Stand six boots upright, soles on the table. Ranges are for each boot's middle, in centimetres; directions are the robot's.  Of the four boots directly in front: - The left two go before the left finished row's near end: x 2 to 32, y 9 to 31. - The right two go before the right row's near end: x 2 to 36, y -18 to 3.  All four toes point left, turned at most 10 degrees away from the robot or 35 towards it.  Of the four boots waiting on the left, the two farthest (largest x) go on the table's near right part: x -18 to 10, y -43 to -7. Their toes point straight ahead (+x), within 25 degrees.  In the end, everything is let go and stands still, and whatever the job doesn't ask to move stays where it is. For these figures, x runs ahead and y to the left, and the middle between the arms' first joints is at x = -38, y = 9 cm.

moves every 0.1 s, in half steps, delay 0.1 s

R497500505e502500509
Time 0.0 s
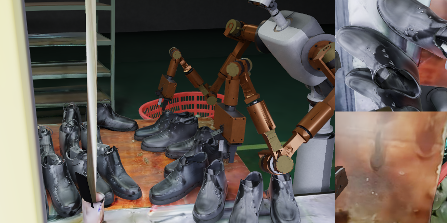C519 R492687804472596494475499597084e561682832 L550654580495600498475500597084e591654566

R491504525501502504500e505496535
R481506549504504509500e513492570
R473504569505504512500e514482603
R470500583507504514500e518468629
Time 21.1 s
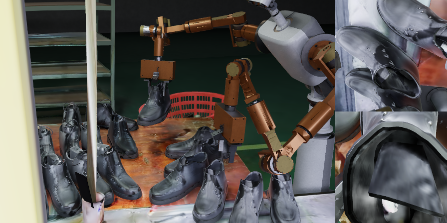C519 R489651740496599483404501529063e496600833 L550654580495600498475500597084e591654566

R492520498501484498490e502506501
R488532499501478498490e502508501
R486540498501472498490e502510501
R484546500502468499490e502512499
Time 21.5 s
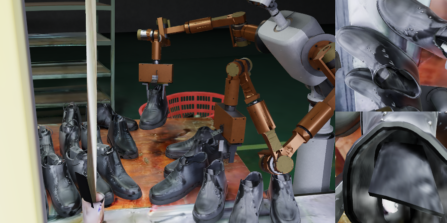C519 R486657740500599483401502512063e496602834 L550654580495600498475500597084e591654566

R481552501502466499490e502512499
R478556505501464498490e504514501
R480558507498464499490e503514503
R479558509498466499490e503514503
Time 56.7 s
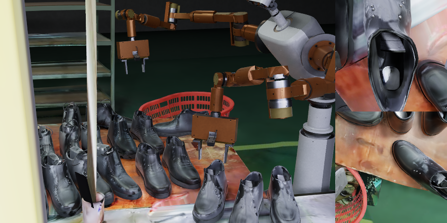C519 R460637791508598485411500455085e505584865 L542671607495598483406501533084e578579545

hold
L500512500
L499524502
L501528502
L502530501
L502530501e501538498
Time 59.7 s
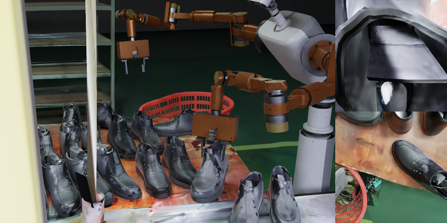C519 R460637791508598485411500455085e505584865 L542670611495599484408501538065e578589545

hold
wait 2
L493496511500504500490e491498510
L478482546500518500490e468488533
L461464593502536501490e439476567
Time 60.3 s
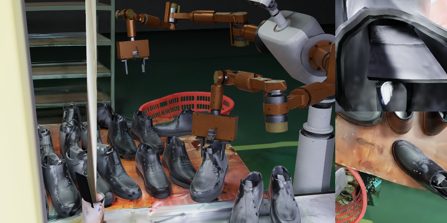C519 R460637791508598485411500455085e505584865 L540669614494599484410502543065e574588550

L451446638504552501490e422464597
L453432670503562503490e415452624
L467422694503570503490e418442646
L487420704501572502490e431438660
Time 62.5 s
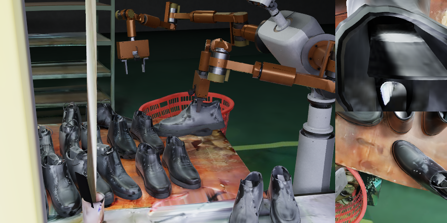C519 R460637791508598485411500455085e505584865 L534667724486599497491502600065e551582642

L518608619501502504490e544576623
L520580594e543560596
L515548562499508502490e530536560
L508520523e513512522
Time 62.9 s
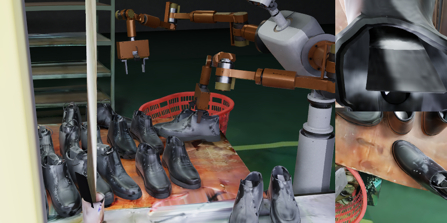C519 R460637791508598485411500455085e505584865 L537684744484599498493501600065e558594662

L503504503
hold
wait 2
L500512500
L500524500502502501490
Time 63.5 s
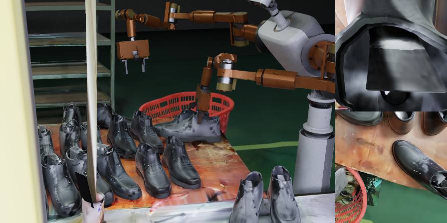C519 R460637791508598485411500455085e505584865 L537685744484599498493501600065e559596664

L500530500
L498520499
L500506500500500500519
L502502499500500500519
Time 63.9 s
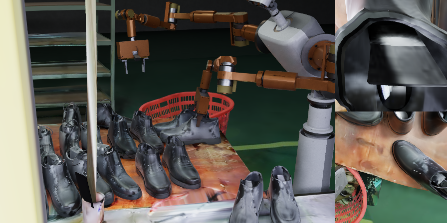C519 R460637791508598485411500455085e505584865 L536688744482598499494500600071e559598664

L502502499500500500513
hold
hold
hold
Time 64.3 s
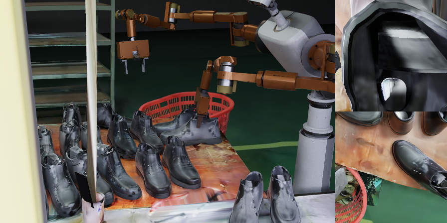C519 R460637791508598485411500455085e505584865 L536688744482598499494500600084e559596664

L500476500
L500452500
L499432502
L498422499
L503416482
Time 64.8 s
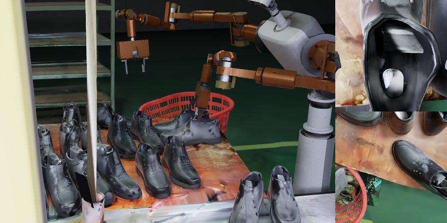C519 R460637791508598485411500455085e505584865 L537676744483598499494500600084e558590661

L509414465
L513424437
L518436416
L514454425
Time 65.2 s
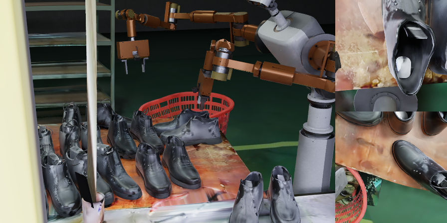C519 R460637791508598485411500455085e505584865 L540661732483599499494500600084e554581652

L510466447
L505482472
L502494492
hold
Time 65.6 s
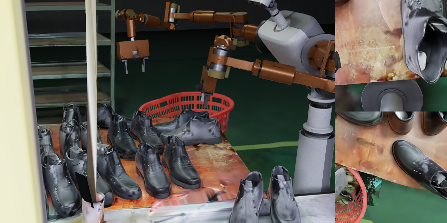C519 R460637791508598485411500455085e505584865 L542656725483599498494501600084e551577643

hold
hold
hold
hold
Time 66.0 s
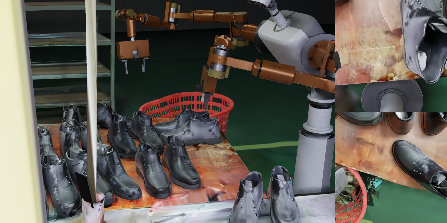C519 R460637791508598485411500455085e505584865 L542656725483599498494501600084e551577643

hold
hold
hold
hold
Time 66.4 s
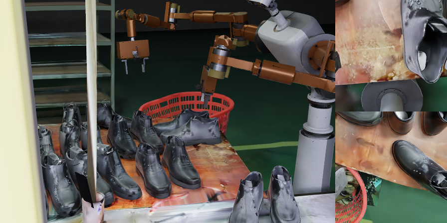C519 R460637791508598485411500455085e505584865 L542656725483599498494501600084e551577643

hold
hold
hold
hold
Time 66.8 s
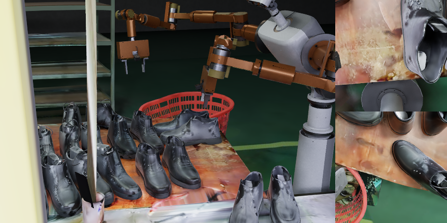C519 R460637791508598485411500455085e505584865 L542656725483599498494501600084e551577643

done
